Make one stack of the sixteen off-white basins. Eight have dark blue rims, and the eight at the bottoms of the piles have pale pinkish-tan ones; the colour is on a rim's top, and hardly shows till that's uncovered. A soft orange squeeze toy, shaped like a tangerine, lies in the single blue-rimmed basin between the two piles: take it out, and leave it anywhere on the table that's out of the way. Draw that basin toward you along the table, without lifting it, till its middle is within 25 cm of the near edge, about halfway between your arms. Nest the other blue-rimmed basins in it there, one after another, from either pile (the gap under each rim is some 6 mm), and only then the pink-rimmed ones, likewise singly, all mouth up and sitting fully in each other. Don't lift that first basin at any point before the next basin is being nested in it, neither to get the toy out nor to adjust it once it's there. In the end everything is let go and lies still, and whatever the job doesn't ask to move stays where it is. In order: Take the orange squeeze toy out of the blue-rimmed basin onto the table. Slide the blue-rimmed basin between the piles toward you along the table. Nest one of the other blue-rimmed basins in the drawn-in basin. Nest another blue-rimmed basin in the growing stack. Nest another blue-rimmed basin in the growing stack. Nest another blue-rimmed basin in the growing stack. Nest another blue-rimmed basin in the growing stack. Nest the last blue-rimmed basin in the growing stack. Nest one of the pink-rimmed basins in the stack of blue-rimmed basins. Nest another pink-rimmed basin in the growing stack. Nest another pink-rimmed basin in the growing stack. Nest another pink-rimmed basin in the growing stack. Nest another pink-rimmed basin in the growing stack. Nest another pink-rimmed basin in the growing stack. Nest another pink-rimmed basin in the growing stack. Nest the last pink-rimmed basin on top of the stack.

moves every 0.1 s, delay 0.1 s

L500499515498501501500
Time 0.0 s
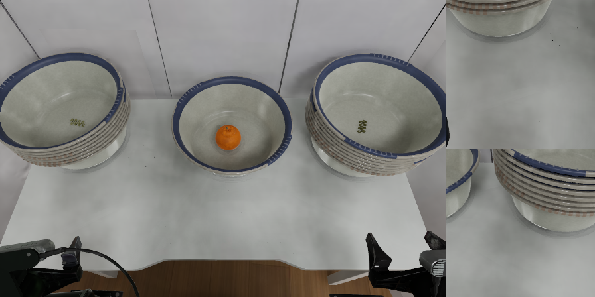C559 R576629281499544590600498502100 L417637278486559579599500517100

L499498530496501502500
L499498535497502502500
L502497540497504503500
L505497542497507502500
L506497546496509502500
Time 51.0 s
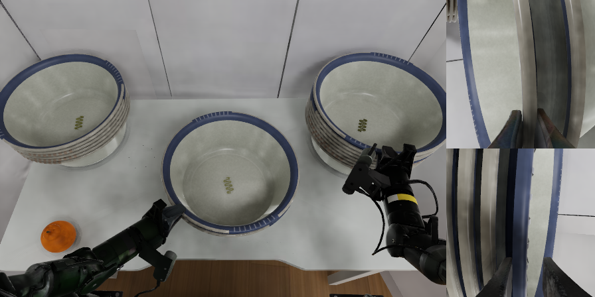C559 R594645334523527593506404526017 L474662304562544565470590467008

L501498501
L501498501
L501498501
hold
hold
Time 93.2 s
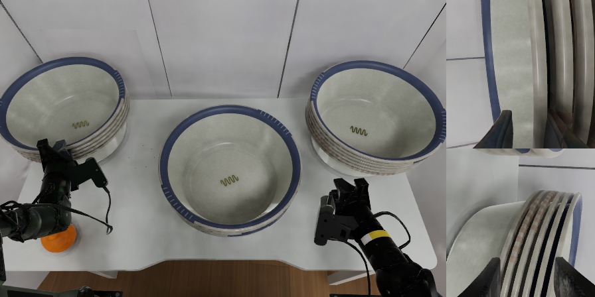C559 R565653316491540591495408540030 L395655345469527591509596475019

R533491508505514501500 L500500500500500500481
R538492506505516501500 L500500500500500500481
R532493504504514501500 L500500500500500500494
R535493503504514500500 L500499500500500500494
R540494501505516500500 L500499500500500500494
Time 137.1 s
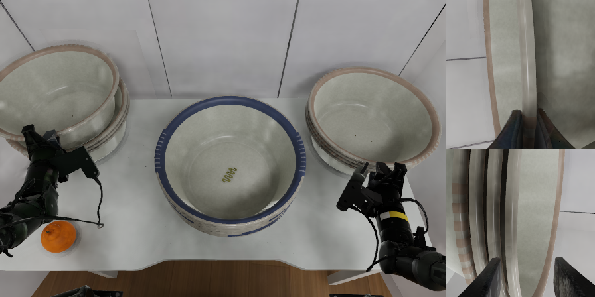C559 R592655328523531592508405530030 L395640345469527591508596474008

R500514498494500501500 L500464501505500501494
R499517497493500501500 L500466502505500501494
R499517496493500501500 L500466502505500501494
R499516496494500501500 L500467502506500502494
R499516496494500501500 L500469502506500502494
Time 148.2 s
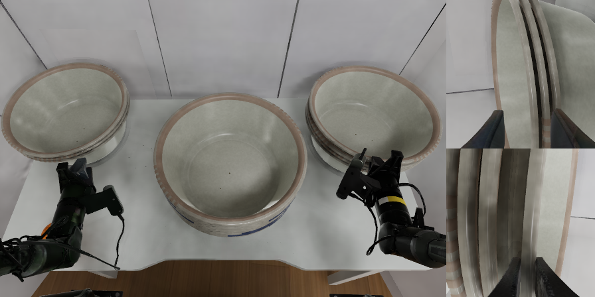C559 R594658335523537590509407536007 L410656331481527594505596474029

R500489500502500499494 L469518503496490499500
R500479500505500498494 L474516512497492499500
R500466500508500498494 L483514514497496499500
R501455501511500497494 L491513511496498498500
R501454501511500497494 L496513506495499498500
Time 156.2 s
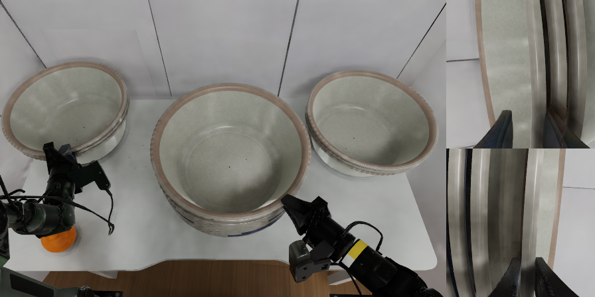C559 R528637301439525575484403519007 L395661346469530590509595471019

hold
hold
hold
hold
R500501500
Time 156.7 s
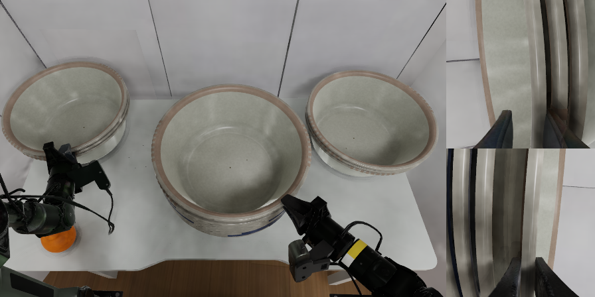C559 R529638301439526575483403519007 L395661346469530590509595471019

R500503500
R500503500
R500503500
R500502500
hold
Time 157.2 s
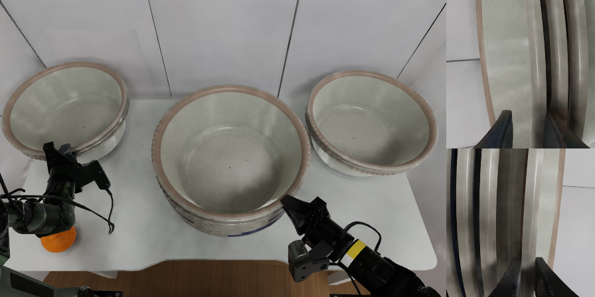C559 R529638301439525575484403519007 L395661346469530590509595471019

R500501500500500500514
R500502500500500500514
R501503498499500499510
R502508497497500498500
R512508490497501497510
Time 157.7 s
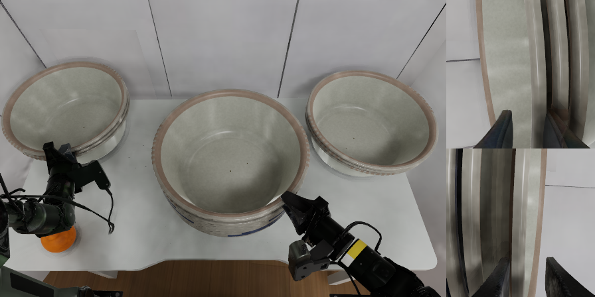C559 R528636301439522576486402517020 L395661346469530590509595471019

R521507484496502496510
R528517496493508495505
R532529512490514494500
R526531515490513494500
R527535516489513494500
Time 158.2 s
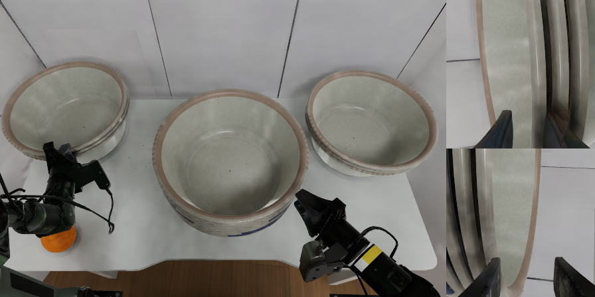C559 R536635302446521581488402517030 L395661346469530590509595472019

R530537518489515494500
R530535517489515494500
R532534516490515495500
R535535515489516495500
R534534513489515496500
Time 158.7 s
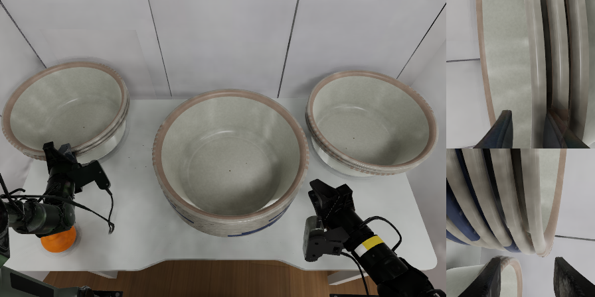C559 R547642310464529589489404526030 L395661346469530590509595472019

R537533511489516497500
R539533509490517498500
R533531505490514498500
R535530503490514498500
R539530502490516499500
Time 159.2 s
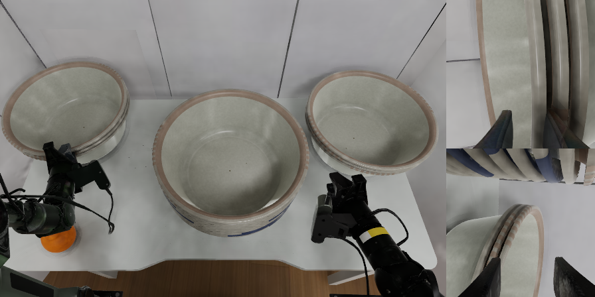C559 R561648317485534593494406534030 L395661346469530590509595472019

R534528500491513500500
R534528498491513500500 L500499500500500500481
R537529496491515500500 L500499500500500500481
R532527494491513500500 L500499500500500500494
R535527493491514501500 L500499499500500500494
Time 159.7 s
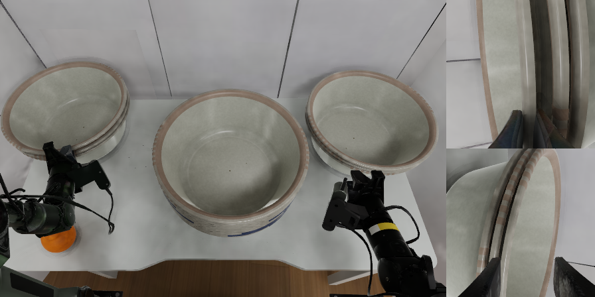C559 R575653320504537593501407537030 L394661346469530590510595472007

R540528492491516501500 L500499499500500500494
R532526491492513502500
R523523499496509501500 L501489499501500501494
R518522507500506500500 L501479499503500501494
R512516509500503500500 L501467499505500502494
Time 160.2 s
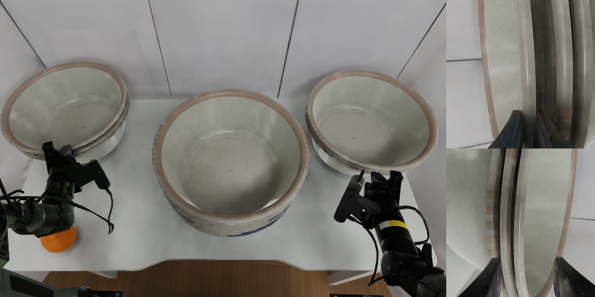C559 R589657322520539590509408538030 L395660346469530590510595472007

R507514507 L501457499507500502494
R503513504496501501500 L500454500508500503494
R502513504495500501500 L500450502507500503494
R502512503495500501500 L500448503506500502494
R501513502494500501500 L500450502505500502494
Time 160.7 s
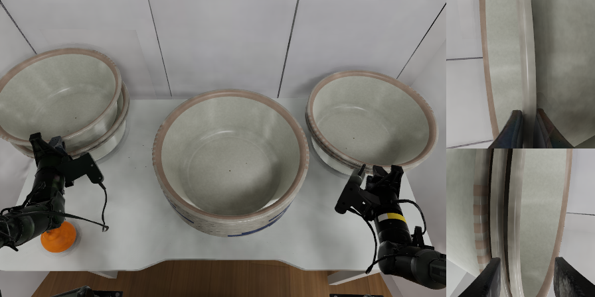C559 R592659327523535591508406534030 L395646345469526591508597475007

R501513500494500501500 L499463502505500502494
R500514498494500501500 L499468502504500502494
R500514497494500501500 L500469502503500501494
R500514497494500501500 L500469502503500501494
R500513498494500501500 L500470502504500502494
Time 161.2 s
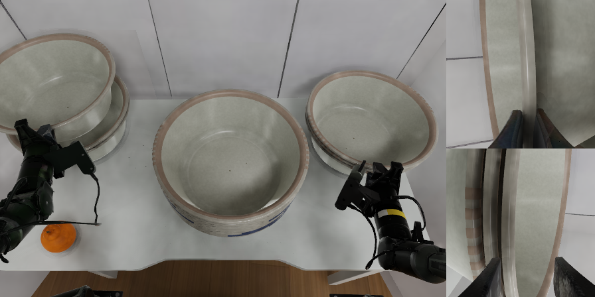C559 R592658329523535591508406534030 L395635345469526591508597476007

R500513497494500501500 L500472502505500502494
R500514496494500501500 L500475502505500502494
R500515496494500501500 L500477502505500501494
R500515496494500501500 L500477503504500501494
R500513496494500501500 L500477503504500501494
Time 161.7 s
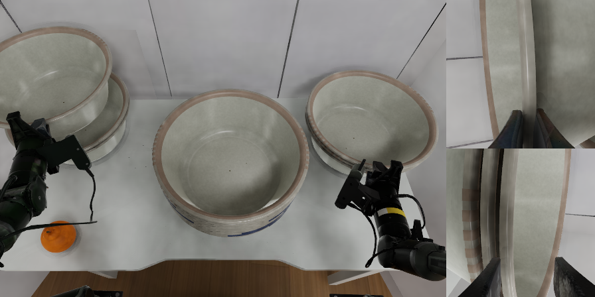C559 R592659330523535591508407534030 L395630345468525591507597476007

R500511496495500501500 L500480502505500501494
R500510498495500501500 L500483502505500501494
R500511499495500501500 L499485502505500501494
R500509499495500501500 L500485502505500501494
R500508498496500501500 L500485502505500501494
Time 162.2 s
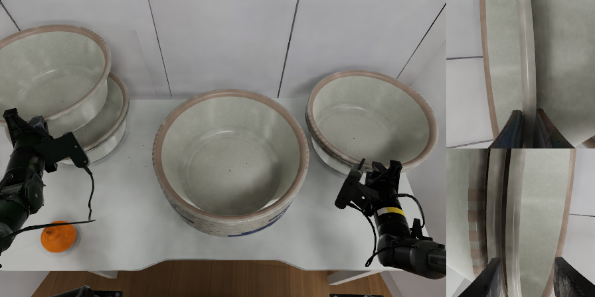C559 R592660330523537590509407536030 L395628345468526591508597475007

R500508497496500501500 L500485503505500502494
R500507497497500501500 L500486503505500502494
R499507498497500501500 L500490502504500502494
R499506498 L500493501
R499505498 L500496500
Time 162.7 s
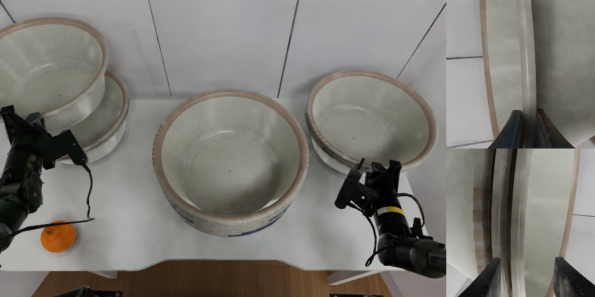C559 R592661330522539589509408538030 L394625346468522592506597479007

R500503499
R499502499
hold
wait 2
L513492499499504499494
L525483498499507499494
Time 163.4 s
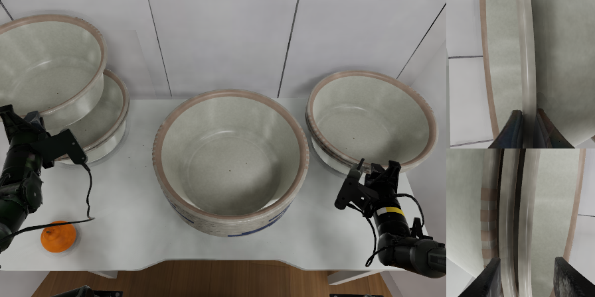C559 R592661329522540589510408539030 L394624345468521592506598480007

L525483497498507499494
L528483496497508500494
L530484494496509500494
L534483493496510500494
R500500501500500500491 L536483491496511500494
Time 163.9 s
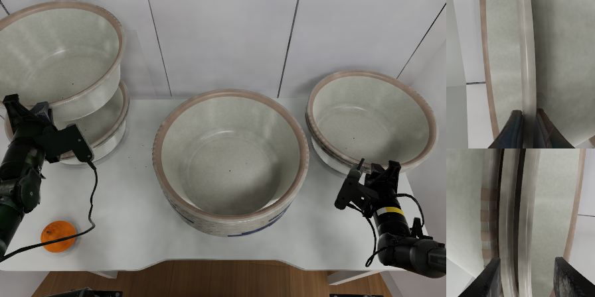C559 R592661329522540589510408539030 L407613344480521596504598479007

R500501502500500500491 L537483489496512500494
R500500503 L538484489496512500494
R501499504 L538487487496512500494
R501497504 L539489486496513500494
R502496505 L539490486497513500494
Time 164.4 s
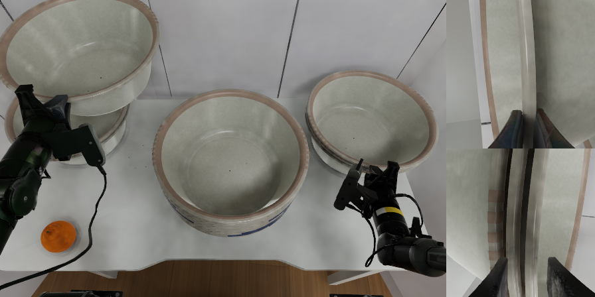C559 R592663329522541588510409540022 L422605341496523597501597477007

R502496506 L539492484497514501494
R502496507 L538494482497514501494
R502496507 L538495481497514502494
R502495507 L538497480497515501494
R502495507 L538499478497515501494
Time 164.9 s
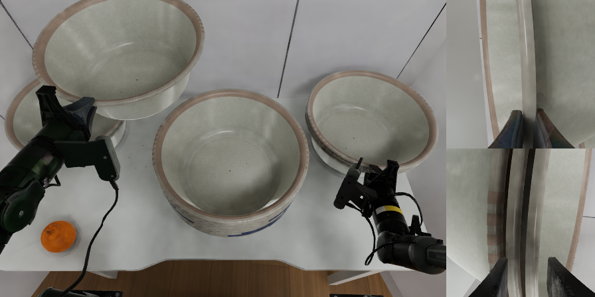C559 R592663330522541588510409540022 L439600334516524596496597477007

R502495506 L536501478498515502494
R502495506 L535502476498515501494
R502496506 L534503474498515501494
R502496505 L532505474498514502494
R502496505 L530508472498515502494
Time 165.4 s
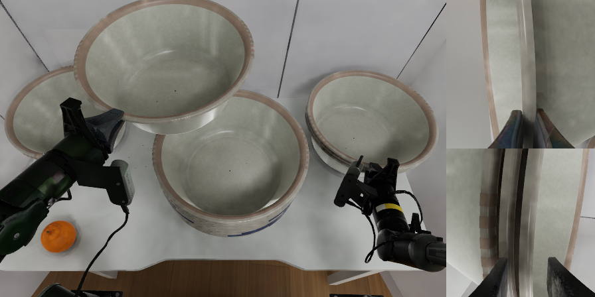C559 R593662331522541589510409540022 L455598324538523590492597478007

R502496504 L529510471497515503494
R501495504 L526510472497514503494
R501495504 L525516470497515502494
R502494504 L523521469498515503494
R502493505 L521523471498514503494
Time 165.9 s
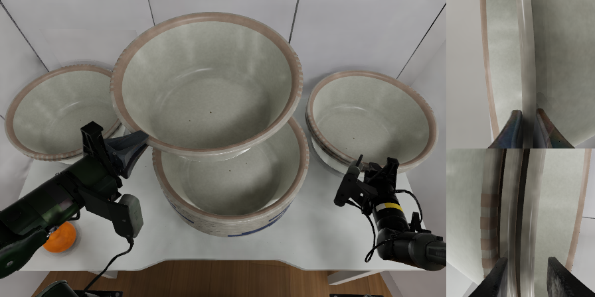C559 R593663332522542588510409540022 L468599311557523579487597481007

R502493505 L515532479498510502494
R502492505 L509539487499506501494
R502492505 L506544492499503501494
R502492505 L504546496
R502492506 L502545498
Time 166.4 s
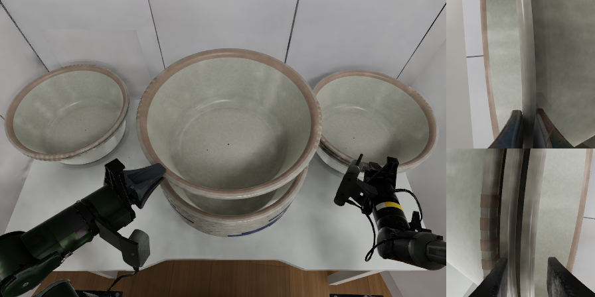C559 R593663332522542588510409541022 L473612304566525571483597481007

R502491506 L501539500
R502492506 L500533500
R502492506 L500527501
R502492506 L500524502
R502493506 L500519502
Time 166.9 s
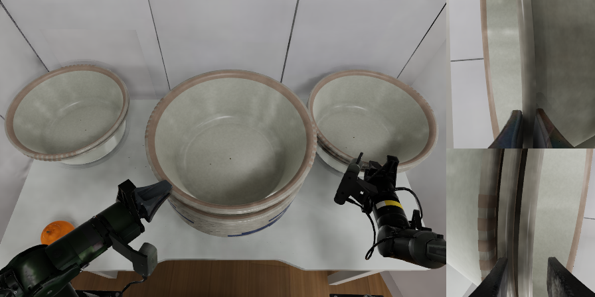C559 R593663333522542588510409541022 L473625302567524570484597482007

R502493505 L500517502
R502493505 L500517502
R502494505 L499517502
R502494505 L499517502
R501495505 L499517501
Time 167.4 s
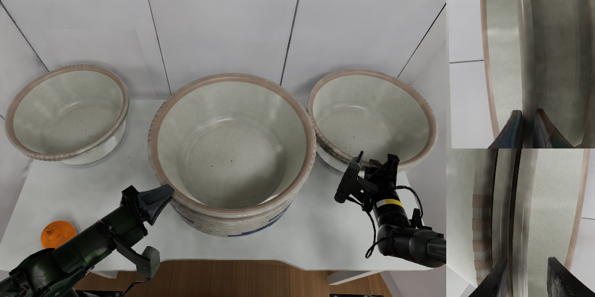C559 R593661334522541589510409540022 L473630302567523570484597484007

R501497503 L499517501
R501498502 L499515502
R501497502 L499512502
R500497502 L499509502
R501497502 L499508501
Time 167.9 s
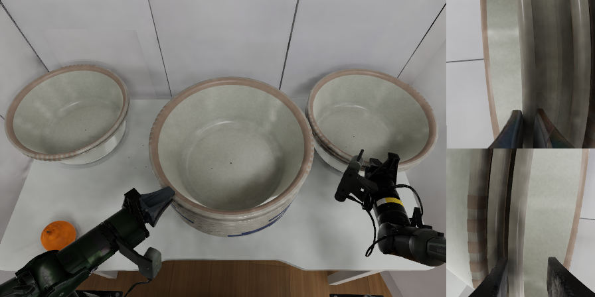C559 R593661334522541588510409540022 L473632302567523571485597483007

R501498502 L499508501
R500498502 L499507500
R500498501 L499505500
R500498501 L499503501
hold
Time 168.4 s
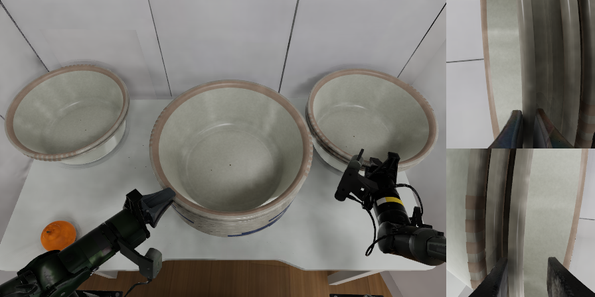C559 R593661334522541588510409540022 L473634302567524571483597482007

hold
hold
hold
hold
hold
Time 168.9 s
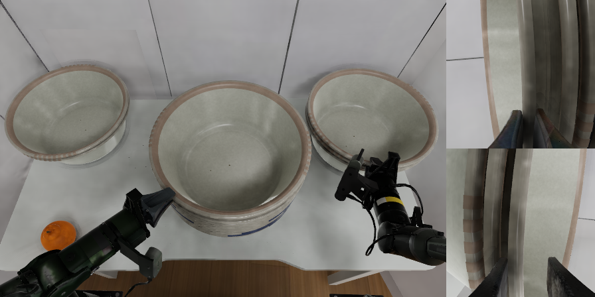C559 R593661335522541589510409540022 L473634303566525571483597482007

hold
L500501500
L500503500
L500504500
L500503500
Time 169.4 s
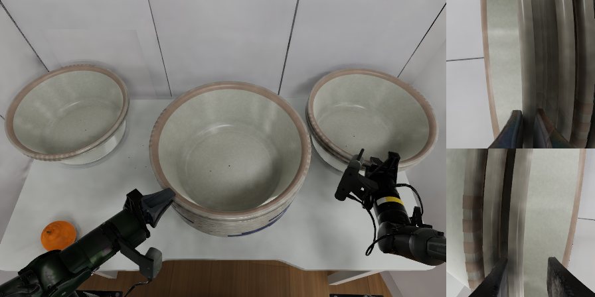C559 R593661335522541589510409539022 L473635303566525571483597481007

hold
hold
L501499500501500500514
L500500500501500500514
L499502499500500501510
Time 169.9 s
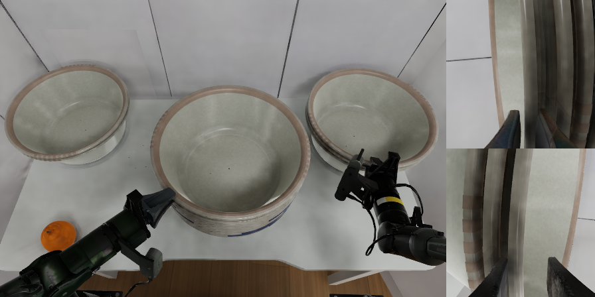C559 R593661335522541589510409539022 L473634303567522571484598485019

L498507498
L488506492497499502510
L479505486497498502510
L473516498495492504505
L471529513493487505500
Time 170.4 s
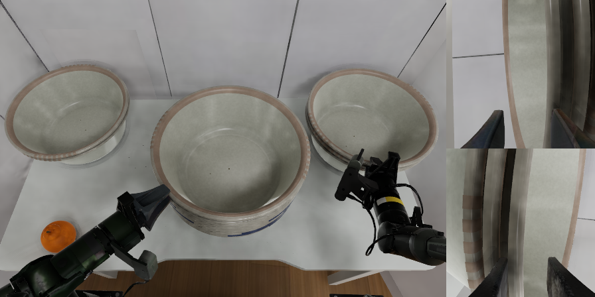C559 R593661335522541589510409539022 L470630302566518573487598487029

L477534516491488506500
L476536518491487506500
L474536520491486506500
L473536521492486505500
L471536520492485505500
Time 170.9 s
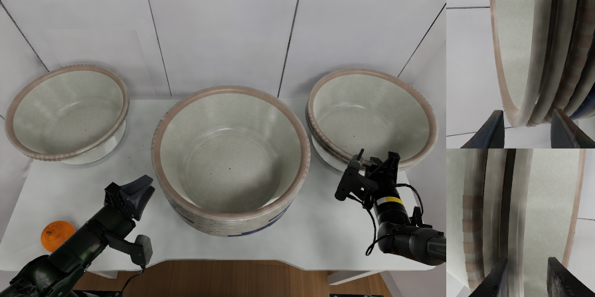C559 R593661335522541589510409539022 L459636310549523584489597480030

L469536519492485504500
L468535518492485504500
L465534517491484503500
L464534515492484502500
L466533513492485502500
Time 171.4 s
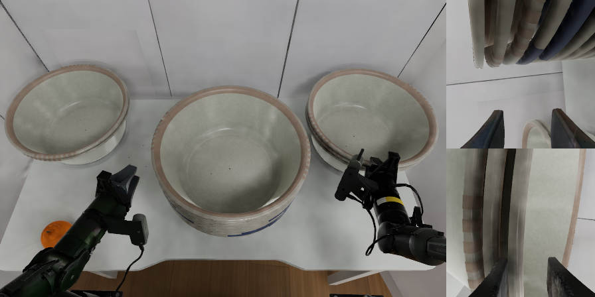C559 R593661335522541589510409539022 L446645321527527592492596474030

L464532511492485501500
L461531510493484501500
L465529507493486501500
L465528505493486501500
L461529504493485501500
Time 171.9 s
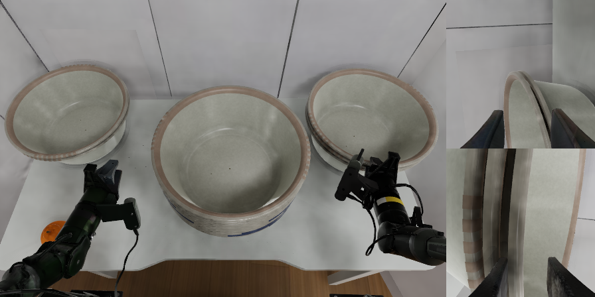C559 R593661335522541589510409539022 L433651328509529595497596471030

L463527503494486500500
R500500500500500500479 L461526501494485500500
R500500500500500500479 L460526500494485500500
R500500500500500500493 L462526498494486500500
R500499500500500500494 L461525497495486500500
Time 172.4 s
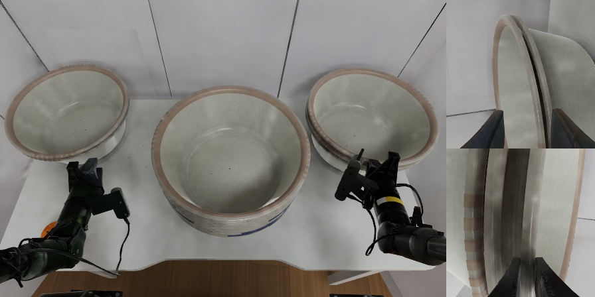C559 R593661335522541589510409539008 L417657332490529595503596471030

R500499500500500500494 L459524496496485499500
L462522496496486499500
R500491499503500499494 L468519504496489499500
R500483499507500498494 L472517512496491499500
R500469499514500496494 L480516513496494499500
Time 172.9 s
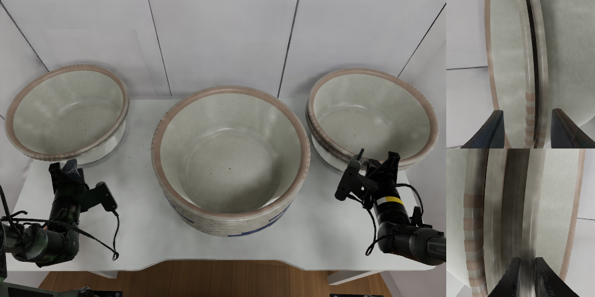C559 R593661335522540589509408539008 L402661334473528592508596473030

R500456498519500495494 L488515510495497499500
R500459498518500496494 L494514504494498498500
R499457498515500497494 L497514501494499498500
R499450498514500497494 L498517499493499498500
R499445498513500497494 L498518499492499498500
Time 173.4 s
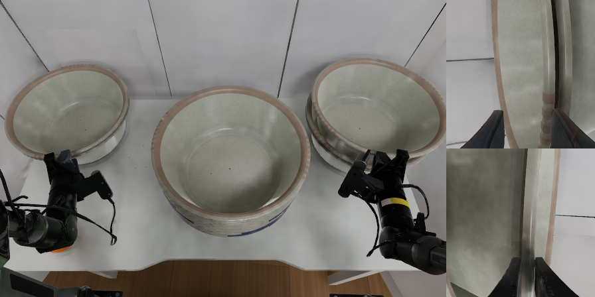C559 R593649334524525594506403524007 L397660340470525592508597476030

R500454500510500497494 L499518498492499498500
R500459501507500498494 L500518497492499498500
R500463500505500498494 L500518496492499498500
R500465500504500499494 L499518495492499498500
R500468500504500499494 L499518495492499498500
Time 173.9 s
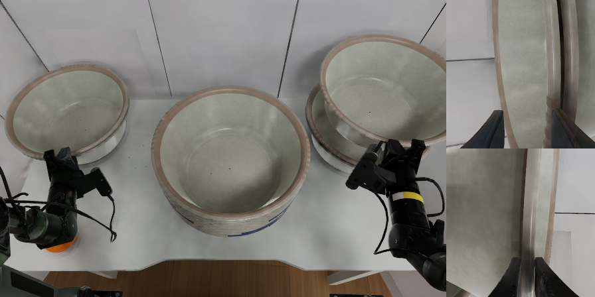C559 R593636334524518595504402517007 L397660342470525592508597476030

R500470500504500498494 L500519494492499498500
R499473500504500498494 L501519494492500498500
R499475500505500498494 L501518494492500498500
R499476500505499499494 L501517495492500498500
R499476500505499499494 L501515495494500498500
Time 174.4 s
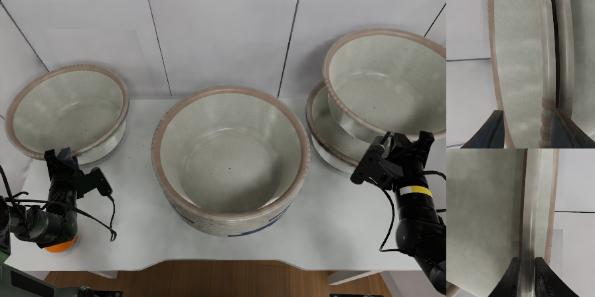C559 R594630335525519595505402518007 L396662342470527591509596474030

R499476500505499499494 L501510497496500499500
R499479500505499498494 L500507499
R499481500505500498494 L499505501
R499483500505500498494 L500504501
R499483500505499497494 L500504500
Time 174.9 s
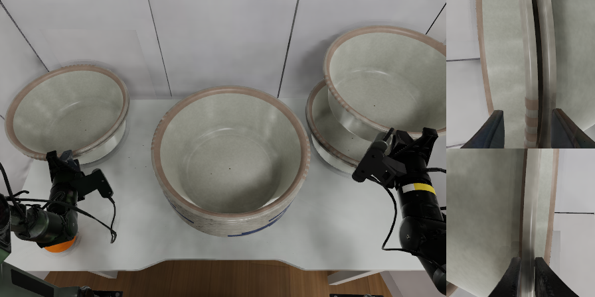C559 R594628335524519595505402519007 L396664342470530590509595471030

R499483500506499498494 L500504499
R498483500506499498494 L500504499
R499485500505500498494 L500503499
R500488500504500498494 L500503499
R500492500503500499494 L501503499
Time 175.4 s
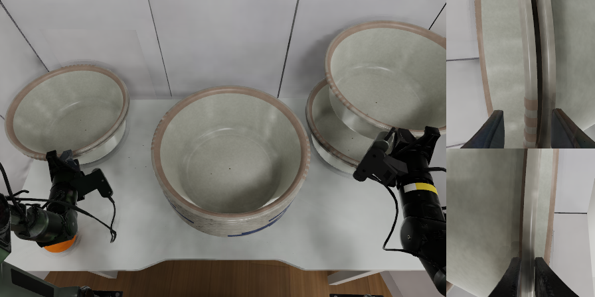C559 R593625335524517596504401516007 L396664342470531590510595471030

R500496500
hold
hold
hold
R494492499495498501494 L500500501500500500492
R488483498489496503494 L499500502500500500492
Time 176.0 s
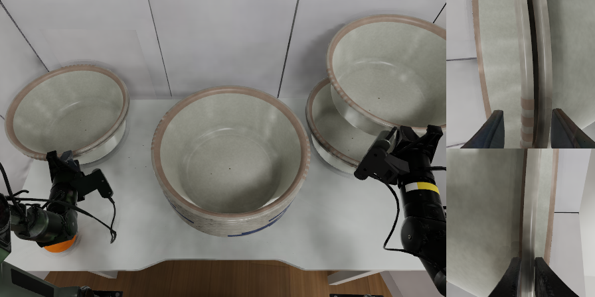C559 R593623335524515596503401514007 L396665342470532590510595470028

R478477496490493502494 L499500503500500500495
R470478494492491501494 L499500503
R467480493494490500494 L499500503
R477489495496493500494 L499499502
R476490494496492500494 L499499502
